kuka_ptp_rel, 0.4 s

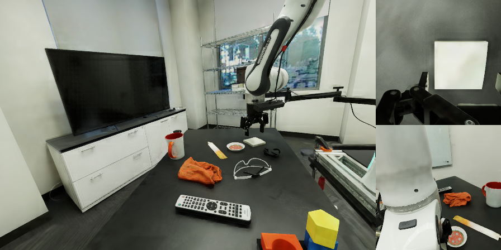R joints -42 11 -6 -145 0 158 11, 312 -337 48, 0 0 -100, 86 51 0, 88. Camera 425 455 360, 28 -92 -28, -96 -25 -12

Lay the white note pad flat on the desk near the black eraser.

PTP_REL {A1 0.08, A2 3.07, A3 0.09, A4 0.39, A5 0.84, A6 2.64, A7 -0.54}
GRIP(87.4)
